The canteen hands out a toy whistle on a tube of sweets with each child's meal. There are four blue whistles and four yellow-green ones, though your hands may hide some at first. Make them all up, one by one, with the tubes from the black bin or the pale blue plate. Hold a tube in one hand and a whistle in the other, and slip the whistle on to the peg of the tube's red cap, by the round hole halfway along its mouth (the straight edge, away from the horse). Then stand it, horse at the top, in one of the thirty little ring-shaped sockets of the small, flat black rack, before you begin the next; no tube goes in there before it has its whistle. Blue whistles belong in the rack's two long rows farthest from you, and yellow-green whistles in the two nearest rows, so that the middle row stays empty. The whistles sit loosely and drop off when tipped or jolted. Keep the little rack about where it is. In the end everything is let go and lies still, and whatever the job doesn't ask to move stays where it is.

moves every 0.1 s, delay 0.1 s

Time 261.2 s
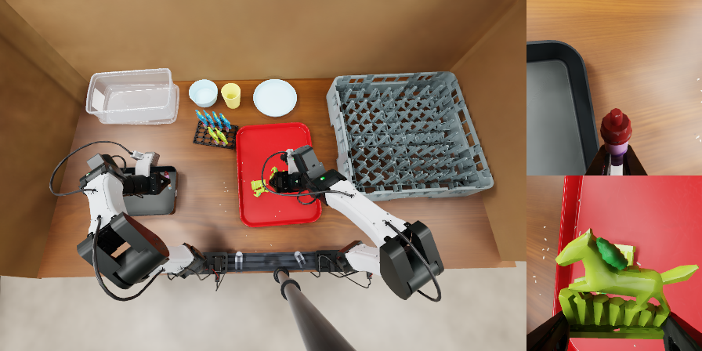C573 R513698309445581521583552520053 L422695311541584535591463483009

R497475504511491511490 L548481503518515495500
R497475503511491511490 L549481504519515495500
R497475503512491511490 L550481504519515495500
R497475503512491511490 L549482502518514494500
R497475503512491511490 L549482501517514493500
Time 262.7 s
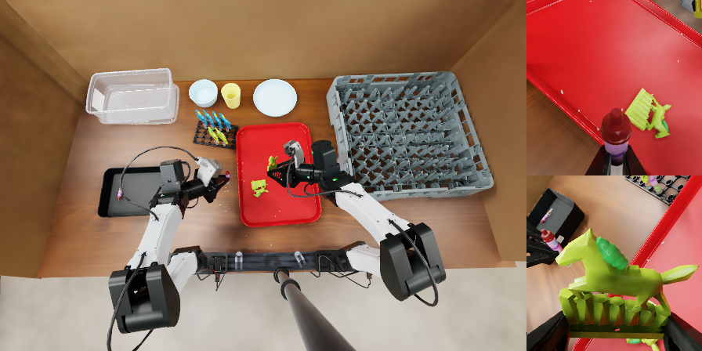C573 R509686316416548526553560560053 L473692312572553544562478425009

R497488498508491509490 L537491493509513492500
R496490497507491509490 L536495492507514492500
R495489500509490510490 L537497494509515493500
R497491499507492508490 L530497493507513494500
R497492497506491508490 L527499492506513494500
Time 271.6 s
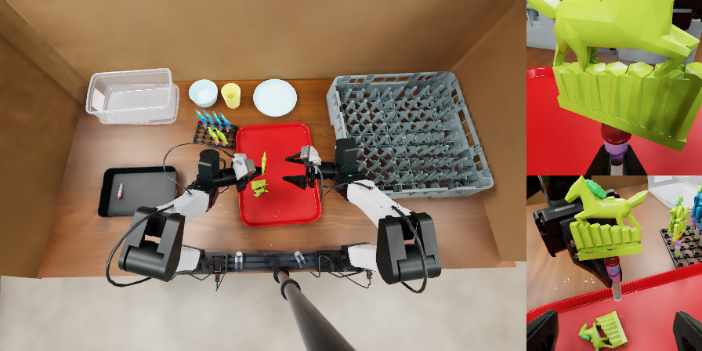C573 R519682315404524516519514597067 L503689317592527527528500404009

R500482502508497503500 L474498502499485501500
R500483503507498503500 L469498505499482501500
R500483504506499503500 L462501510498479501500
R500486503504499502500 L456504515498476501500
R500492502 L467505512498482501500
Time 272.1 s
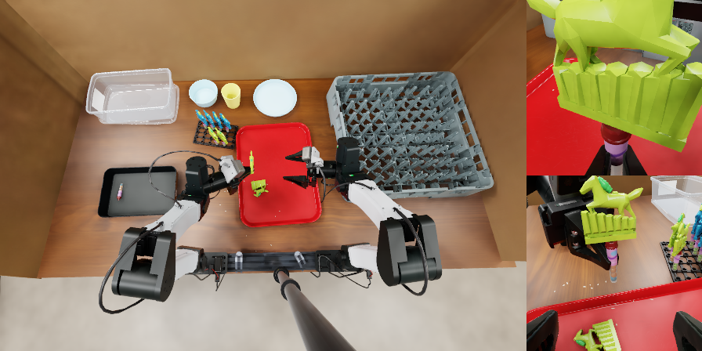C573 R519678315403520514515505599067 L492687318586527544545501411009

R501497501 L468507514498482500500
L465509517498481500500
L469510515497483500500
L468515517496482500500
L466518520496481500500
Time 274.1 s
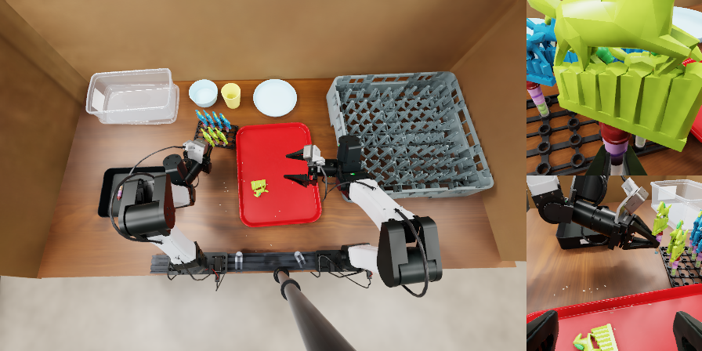C573 R520677316403519514515504599067 L454704348542529586590501456009

L490508512
L493507510
L494507510
L494507510
L493507510
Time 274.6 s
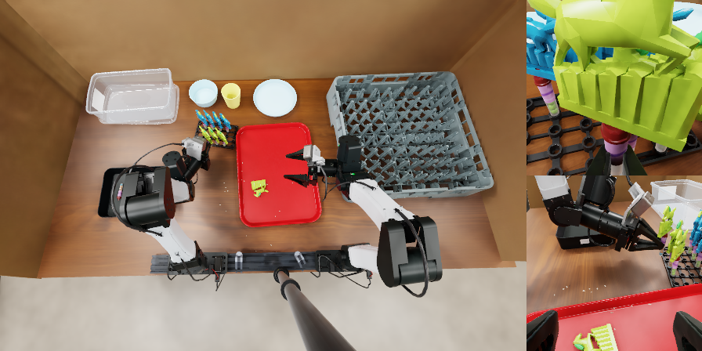C573 R520677316403519514515504599067 L451706352540529587591501458009

L494507508
L495505506
L496503504
L496502503
L496502503
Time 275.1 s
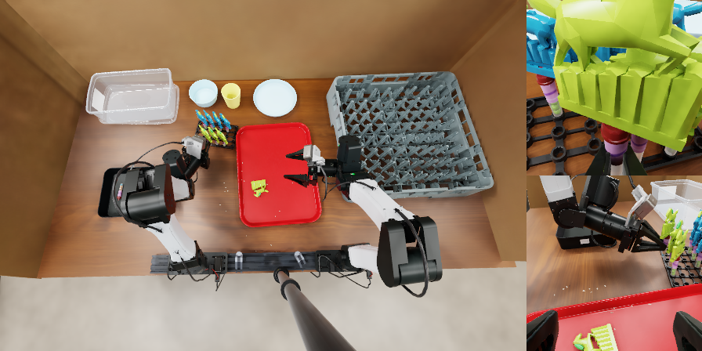C573 R520677316403519514515504599067 L451708354540530587591500458009

L496502503
L497502502
L498501502
hold
hold
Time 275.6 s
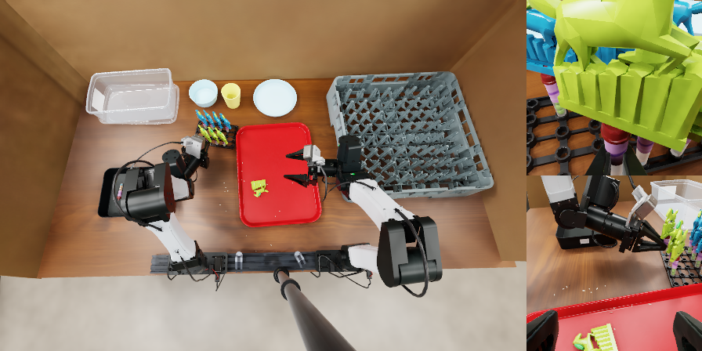C573 R520677316403519514515504599067 L450708355540529587591501458009

hold
hold
L499503504501500502500
L498505508501501504500
L499507508501501503500
L499507506
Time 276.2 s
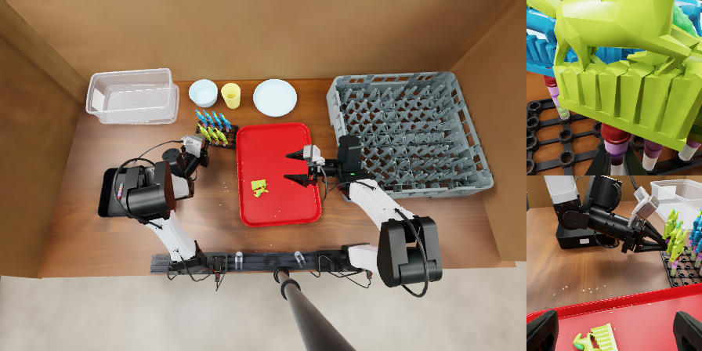C573 R520677316403520514515504599067 L450709356539529587591501458009

L500507502
L500505501
L500504501
L500504501
L500505500
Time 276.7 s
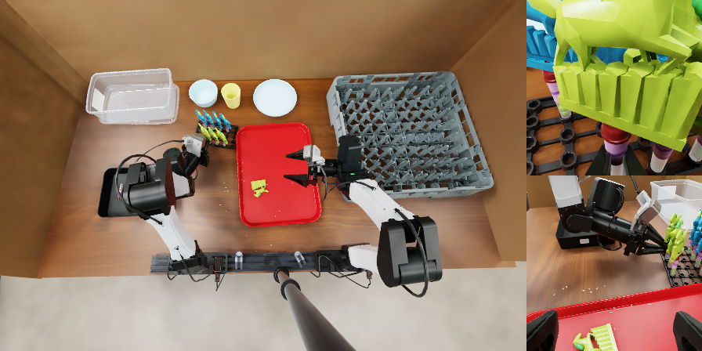C573 R520677316403520514515504599067 L449711358539529587591503458009

L500504500
L500504501
L500504501
L500504501
L500504501500500500500
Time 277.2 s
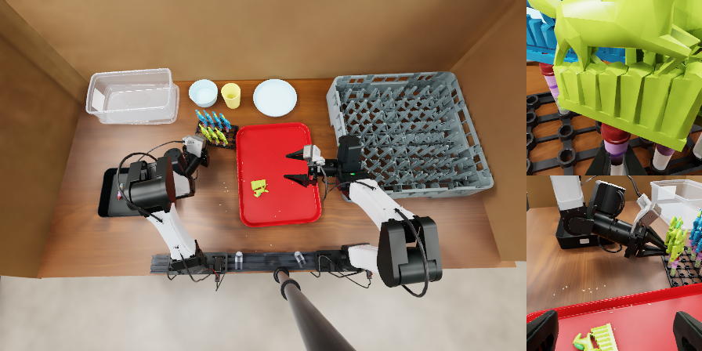C573 R520677316403520514515504599067 L449713358540529587591503458009

L500504500
L500504499500500499500
L500502499
L500502499
L500502499
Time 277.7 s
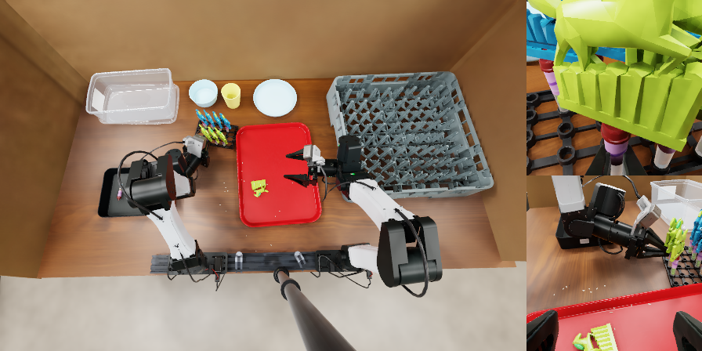C573 R520677316403520514515504599067 L449714358540528587591503458009

L500502499
L500502499
L500502499
L500502499
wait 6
R498502500498503498520 L500502499499500500515
R497504500496507496520 L500502499499500500515
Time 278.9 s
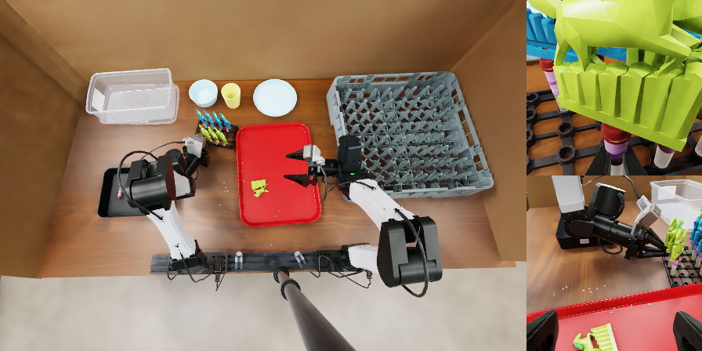C573 R520677316403520514515504599067 L449714358540528587591502458009

R495507498493513493510 L497500493500500500510
R492510495491517491500 L494496487
R489518492487519490500 L489491486498498497500
R489524494485521489500 L486482490496497495500
R490528496484523488500 L480474500495493491505
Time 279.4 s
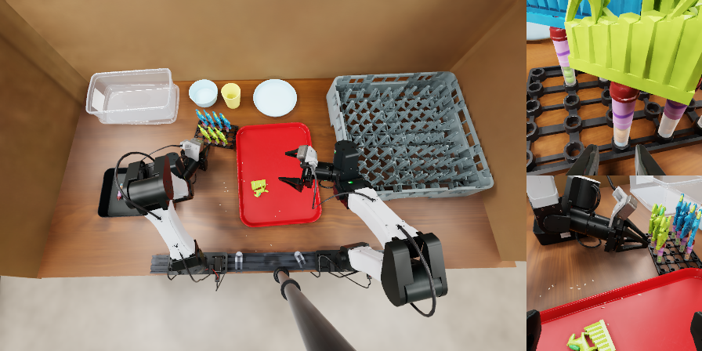C573 R517677316408529527531507595087 L446717354538532587592497460023

R491529496485524488500 L475468506495490489505
R492531496485526488500 L472473510493488487500
R492532496485526488500 L469472514494486486500
R493533497486527488500 L467470515495485486500
R494533498487527488500 L467471514495483486500
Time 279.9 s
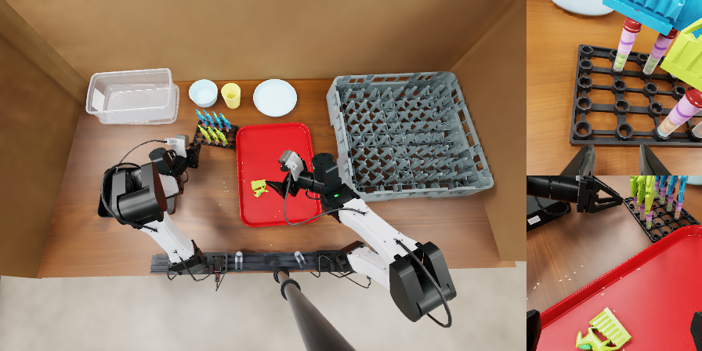C573 R509685313422547542553514583087 L436714355533542585594475476028

R495532499487528487500 L466472513495482487500
R495532500487528487500 L466472512495482487500
R493525503490528489500 L465472511495481487500
R491518506492528490500 L465470510495481488500
R492518505493528490500 L465469509496481488500
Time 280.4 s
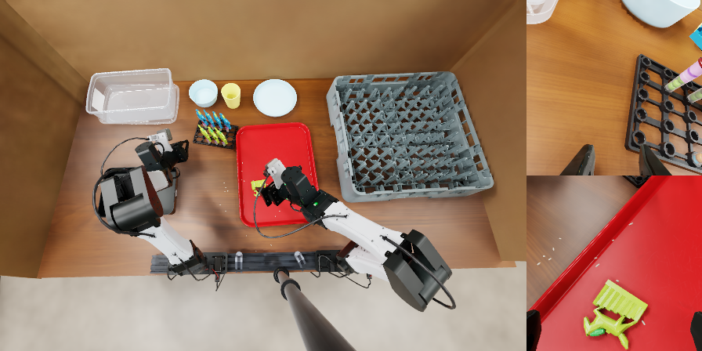C573 R504697310445568549575515564087 L424713356524551583589454502028

R493518505493527490500 L465469508496481488500
R493516504494527491500 L465469506496480488500
R493515504494527491500 L465469505496480489500
R493513503494526492500 L466468504497480489500
R494513503495526492500 L466467502497479490500
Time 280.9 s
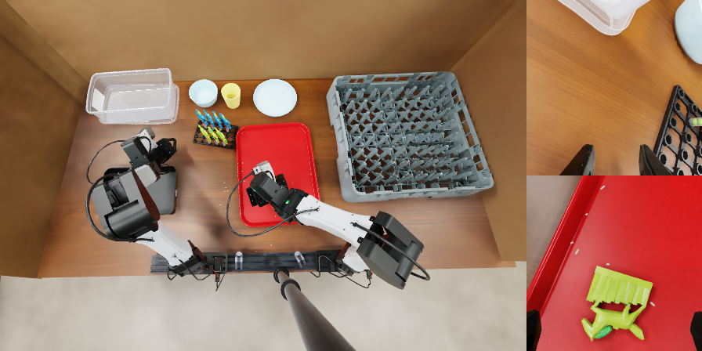C573 R500705309473583550592507539087 L413711356516559579574440530028

R495511503496524493500 L467468500497479490500
R496511503497522494500 L467467499497479490500
R497507503500516497500 L467467498497479490500
R498503502502510500500 L467467497497478490500
R499501501502505500500 L469466496497478491500
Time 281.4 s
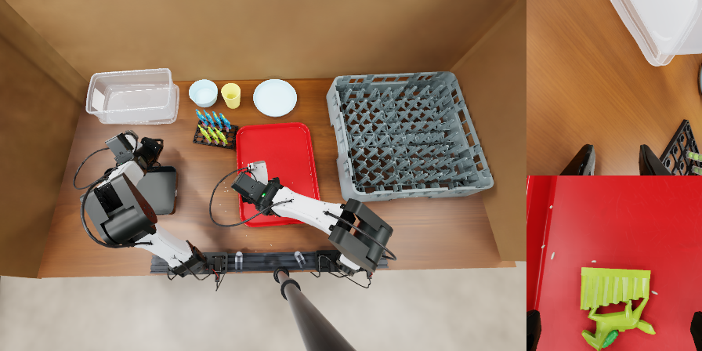C573 R499709309494589546599499516087 L404708353510567573553434553028

R499501500502503500500 L469466494498478492500
L470466493498478492500
L470466491498477492500
R499502499 L471467490497477492500
R499502499 L472466489497477493500
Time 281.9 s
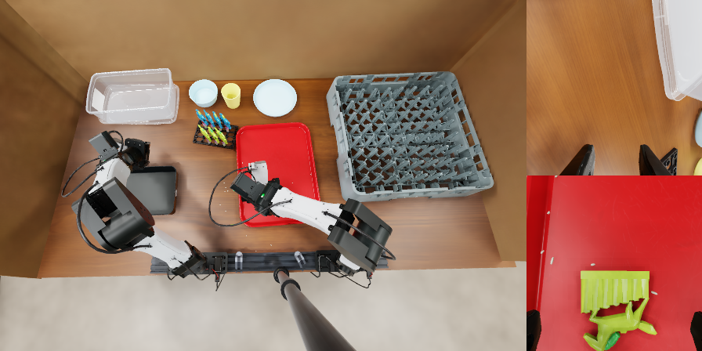C573 R499709310495588547599500512087 L394705348504575566524435572028

L472466488498477493500
L473466487498477494500
L474467485498477494500
L475468485498476494500
L476468484497476494500
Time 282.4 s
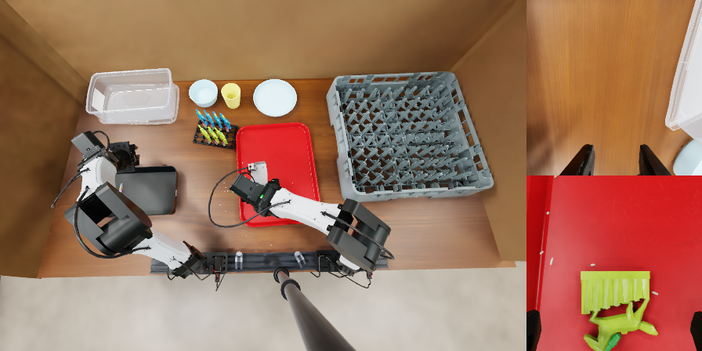C573 R499710310495587548599499511087 L386701341500582557488443582028

L477469483497476495500
L477469482497476496500
L478471480497476496500
L479471479497475496500
L480471479497475496500
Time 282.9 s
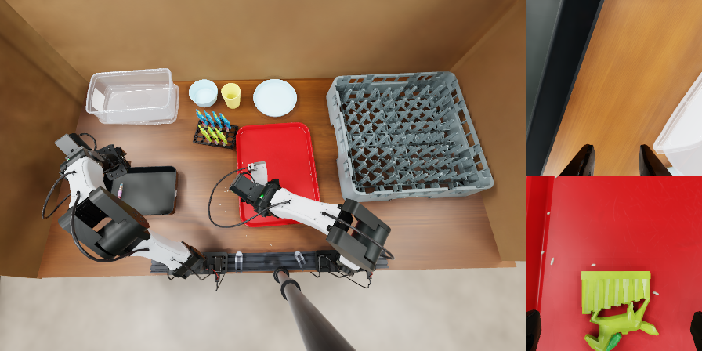C573 R498710310495587548599499511087 L380698332499588548457457579028

L481473478497475496500
L481474478497475497500
L482476477496475497500
L482478477495475497500
L483481477495475497500
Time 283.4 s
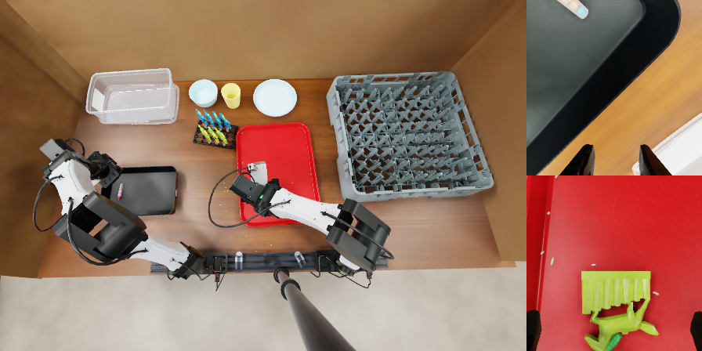C573 R498710310495587548599499511087 L376696323498593538430472565028

L483486477495475497500
L484494476494475497500
L484499476493475497500
L485511477493476496500
L486518480493478497500
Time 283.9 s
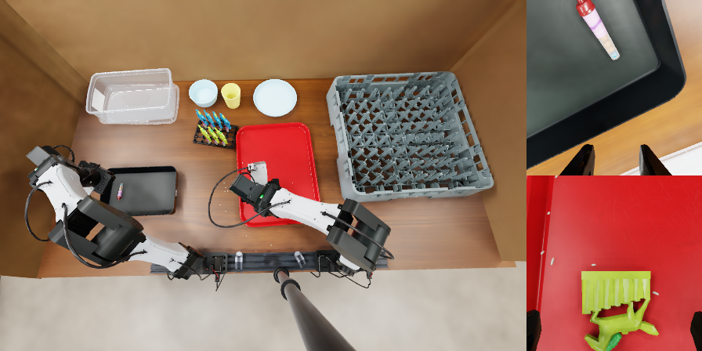C573 R498710310495587548599499511087 L371695314496595530411483543028

L488522482493482497500
L493523486494487498500
L497523488495492499500
L500520490496495500500
L500517491496496500500
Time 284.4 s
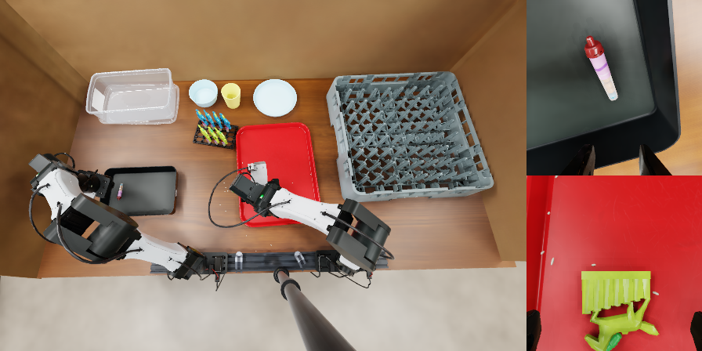C573 R498710310495587548599499511087 L367702310495597525404488527028

L500514492496497500500
L500514492496497500500
L500513492496498500500
L500513492496498500500
L500512492496498501500
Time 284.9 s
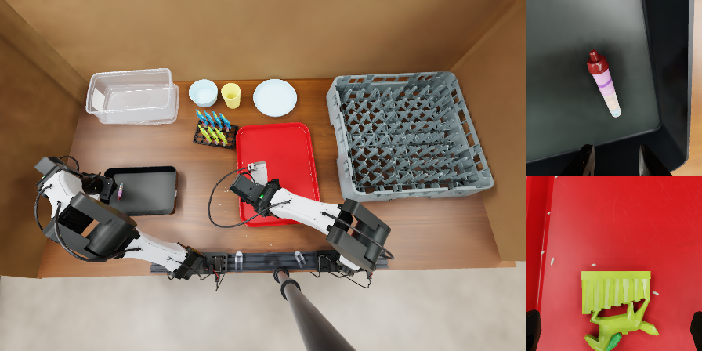C573 R498710310495587548599499511087 L367706310496597524404490524028

L500510493496498501500
L501507493496499501500
L500505493497499501500
L501504494497499501500
L501504494497499501500
